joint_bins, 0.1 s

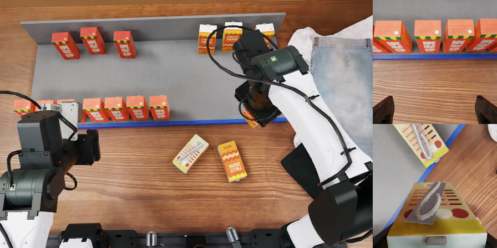R joints 20 97 87 -77 7 73, 308 -158 177, 8 -10 -99, -80 -60 0, 49. L joints 1 51 51 -55 0 0, 239 251 212, 58 0 -81, 1 -100 1, 69. Camera 38 2 901, 31 1 -95, -1 -100 -2

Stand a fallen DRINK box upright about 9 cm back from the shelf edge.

126 142 144 129 125 98 117 128 128 128 128 128 128 187
